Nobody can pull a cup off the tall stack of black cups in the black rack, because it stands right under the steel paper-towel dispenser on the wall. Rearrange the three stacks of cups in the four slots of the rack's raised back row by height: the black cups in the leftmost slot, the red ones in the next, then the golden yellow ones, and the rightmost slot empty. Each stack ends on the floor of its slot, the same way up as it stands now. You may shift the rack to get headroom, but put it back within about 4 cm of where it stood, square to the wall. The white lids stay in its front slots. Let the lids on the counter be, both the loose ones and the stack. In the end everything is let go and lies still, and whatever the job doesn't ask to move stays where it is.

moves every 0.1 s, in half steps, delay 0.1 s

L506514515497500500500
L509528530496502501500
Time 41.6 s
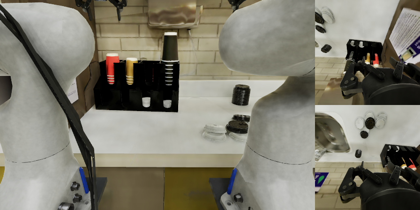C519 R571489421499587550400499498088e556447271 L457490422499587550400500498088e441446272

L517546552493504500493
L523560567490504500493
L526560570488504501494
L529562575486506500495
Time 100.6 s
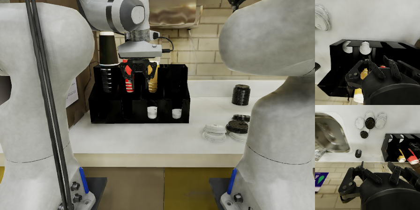C519 R571489421499587550400499498088e556447271 L481549438499598521400500496050e449420333

L500508497496506501500
L500506497496506501500
L502506499496506501500
L503506498496506501500
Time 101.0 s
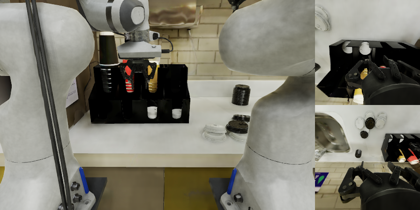C519 R571489421499587550400499498088e556447271 L481549438499598521400500496050e449420334

L503506498496504501500
L502506496496504501500
L502506496496504501500
L502506496496504501500
L502506496496504501500
L503526500496504501500
L503546505496504501500
L504570512
L504586519
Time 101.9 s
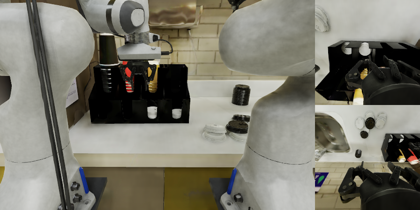C519 R571489421499587550400499498088e556447271 L481553438499598520400500498050e449421339

L502584520499500498495
L502576520499498498495
L503540518499498498460
L502506513500496500460
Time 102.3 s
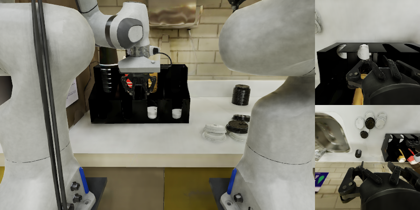C519 R571489421499587550400499498088e556447271 L481564440500598519400500499043e449422349

L503488510502496499460
L502484506503498500467
L496482515501498502476
L491478526500498500485
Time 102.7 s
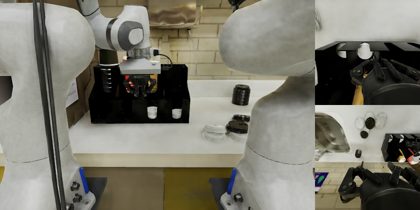C519 R571489421499587550400499498088e556447271 L482563442500598520400500499006e449423352

L486478549498498501494
L482478574
L479478598501500502495
L480480613503500500495
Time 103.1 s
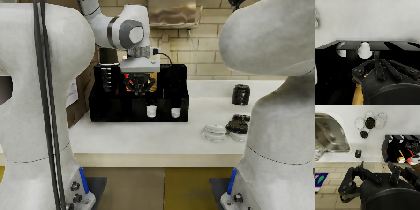C519 R571489421499587550400499498088e556447271 L480563447500598518400500498005e449424355

L481482617
L482484619
L483486618501504502495
L483490618
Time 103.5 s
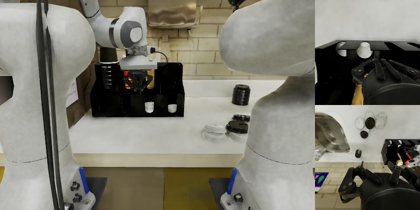C519 R571489421499587550400499498088e556447271 L477563460500598518400501498005e448427364

L486492614
L486494608
L489494591
L489494577501504502495
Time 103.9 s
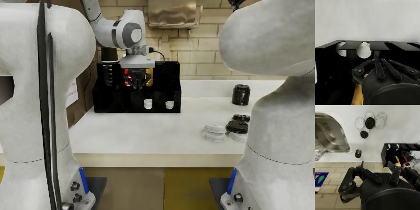C519 R571489421499587550400499498088e556447271 L476563473500598518400501498005e447430371

L492494555501504502530
L494494536501504502530
L500500500500500500529
L500500500500500500520
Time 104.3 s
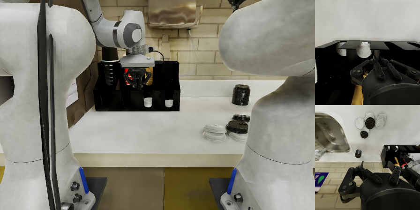C519 R571489421499587550400499498088e556447271 L475563478500598519400501499023e447432374

L500504490498500501511
L501502492
L501502492
L501502492
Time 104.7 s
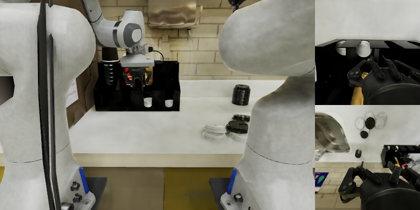C519 R571489421499587550400499498088e556447271 L475563478500598519400501499035e447432374

L502482489
L501460484
L503422476500500500509
L501388467500500500509
L502364444506502501518
L500356424508502501511
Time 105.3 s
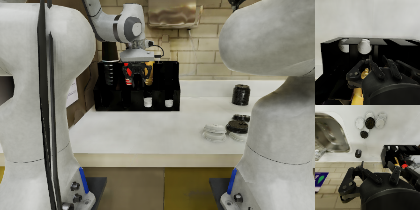C519 R571489421499587550400499498088e556447271 L476552478501598521400501498045e447428367

L497366394514502502524
L491378371520502503516
L488420388515502504527
L488432388517502503518
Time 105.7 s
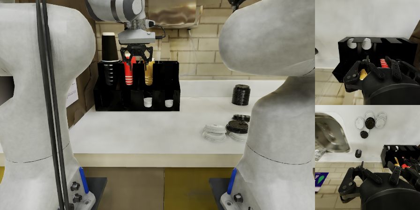C519 R571489421499587550400499498088e556447271 L476533468500596530400501499072e448422348

L492436393518502502510
L496446405520502500507
L495452415518502502506
L496468436513502501500
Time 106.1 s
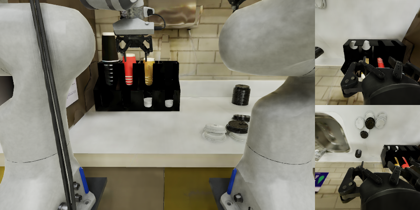C519 R571489421499587550400499498088e556447271 L476525458500593537400500500088e448420331

L496484454507500500500
L498496470
L502502479
L503504483
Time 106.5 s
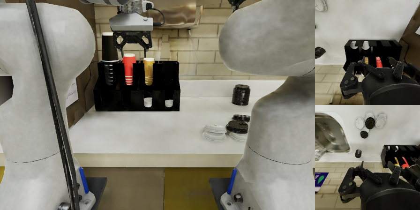C519 R571489421499587550400499498088e556447271 L475522454499592540400499500088e447421323

L504504485
L504504485
L504504485
L504504485
L504502485
L503500488
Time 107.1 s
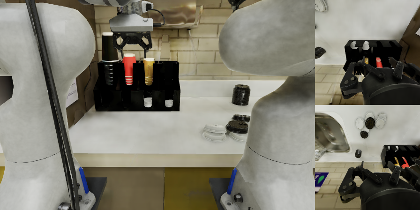C519 R571489421499587550400499498088e556447271 L475523453500592540400500500088e448421322

L501498492
L500496497
hold
hold
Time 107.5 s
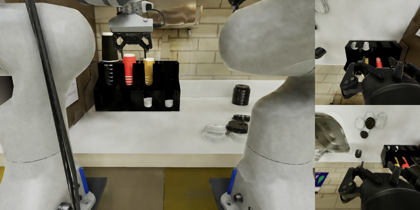C519 R571489421499587550400499498088e556447271 L475523452500592540400500500088e448421321

hold
hold
hold
hold
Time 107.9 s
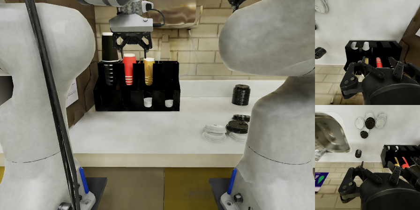C519 R571489421499587550400499498088e556447271 L475523452500592540400500500088e448421321

hold
hold
hold
hold
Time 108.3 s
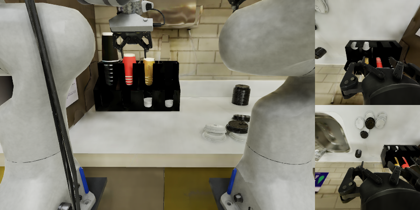C519 R571489421499587550400499498088e556447271 L475523452500592540400500500088e448421321

hold
hold
hold
hold
